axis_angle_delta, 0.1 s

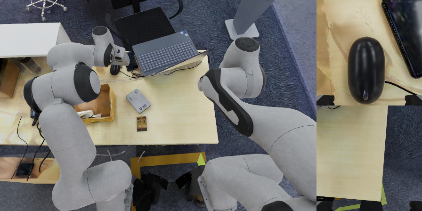R 330 -249 300, -2 1 -100, 1 -100 -1, 78. L 654 245 67, 1 -1 -100, -19 -98 1, 71. Camera -45 35 1057, 40 -3 -92, -8 -100 0

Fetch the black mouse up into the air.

left position: 0.4 0.2 -0.3; rotation: 0.25 0.32 -0.91 2.1; gripper: 7.3
